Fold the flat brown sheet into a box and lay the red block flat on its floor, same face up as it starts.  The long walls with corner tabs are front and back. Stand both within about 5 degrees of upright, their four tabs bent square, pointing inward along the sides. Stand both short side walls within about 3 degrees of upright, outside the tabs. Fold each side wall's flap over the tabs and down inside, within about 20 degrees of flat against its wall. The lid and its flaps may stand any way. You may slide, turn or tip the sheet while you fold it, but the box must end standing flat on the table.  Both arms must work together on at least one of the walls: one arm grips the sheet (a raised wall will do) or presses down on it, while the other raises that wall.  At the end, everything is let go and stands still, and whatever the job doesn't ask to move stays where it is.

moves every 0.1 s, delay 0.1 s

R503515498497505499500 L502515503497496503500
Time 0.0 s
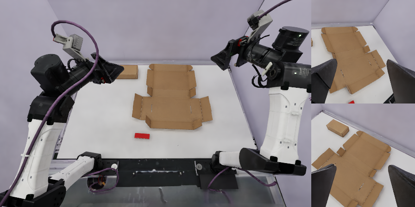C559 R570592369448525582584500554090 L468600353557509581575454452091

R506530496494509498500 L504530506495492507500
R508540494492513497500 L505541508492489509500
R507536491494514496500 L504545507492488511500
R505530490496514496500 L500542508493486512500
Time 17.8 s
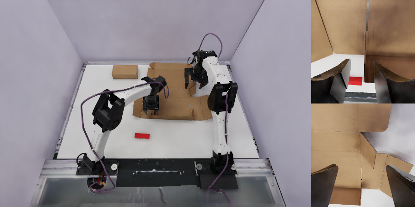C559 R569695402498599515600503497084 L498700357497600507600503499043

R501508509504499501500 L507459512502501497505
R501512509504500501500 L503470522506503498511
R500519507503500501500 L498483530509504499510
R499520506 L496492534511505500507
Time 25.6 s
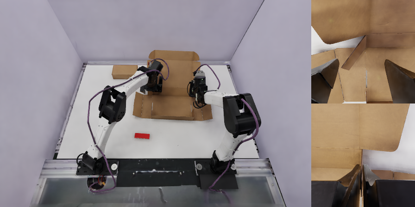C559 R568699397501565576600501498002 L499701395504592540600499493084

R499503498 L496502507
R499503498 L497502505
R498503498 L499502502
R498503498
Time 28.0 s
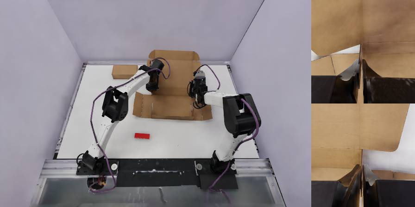C559 R568699398500564577600502498002 L501702398505592540600498492005

R499503497
R499503497
R499503497500499500529 L499500502501500500496
R499503497500498500529
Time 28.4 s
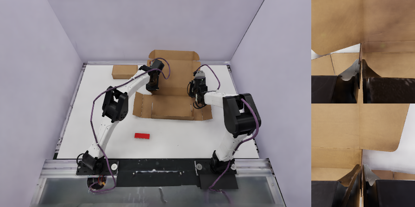C559 R568699398500564577600502498003 L501702398504592539600498493003

R499503497500498500525
R498498501
R497495504
R498495504
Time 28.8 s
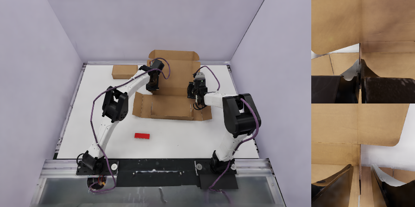C559 R568701396500565576600501498030 L501702398505592539600498493002

R498495504
R499488496500500500512
R501482488497500499512
R501469484498500499515
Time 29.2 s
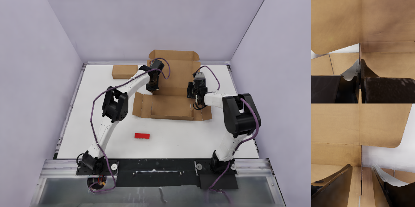C559 R567700396499565576600502499037 L501702398505592539600498493002

R501455482500501499507
R501451485501501500505
R496462502500502499489
R492475519497503499489
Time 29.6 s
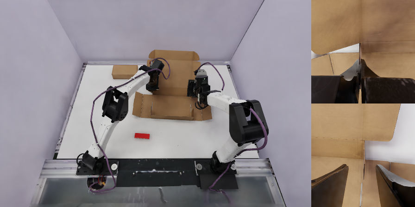C559 R567689392498564577600502501046 L501702398505592539600498493002

R488484532496503498491
R487492536494504498487
R489498533492505497487
R491497531492506498491
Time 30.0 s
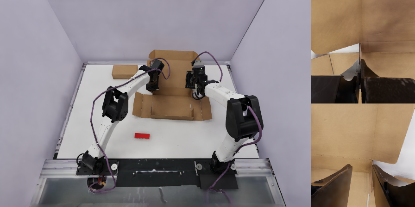C559 R561682403497563578600502502029 L501702398505592539600498493002

R491494531494506498487
R491492531495506498488
R490492533495505498491
R495497521495505498500
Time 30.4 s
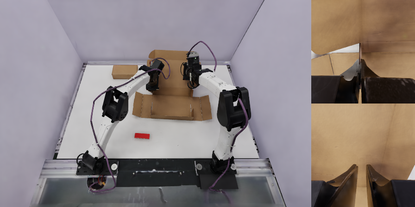C559 R556679416499564577600501501013 L501702398505592539600498493002

R495498520494505498487
R495498521493505498487
R491492531495505498494
R494496521495505498500
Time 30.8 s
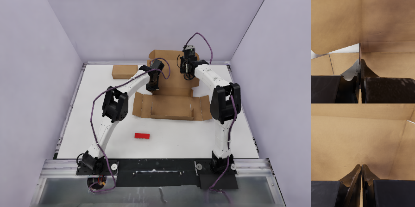C559 R551676427499565576600501500000 L501702398505592539600498493002

R500512508493505498500 L501498501509500500499
R506524500491504498500 L502496501517500499499
R508529503492504498500 L501494502524499498499
R508532506493504498500 L502492504527498498499
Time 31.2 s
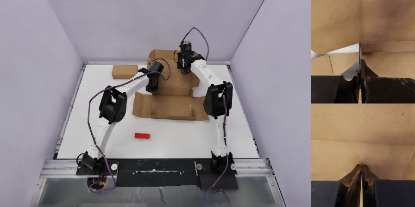C559 R549677433500566575600501500000 L501702397506588547600498492002

R508529502494504499500 L503490505528498498499
R509522499494504499500 L503487507529497497499
R509516497495504500500 L503486507530497497499
R509516496496504500500 L503486506530498497499
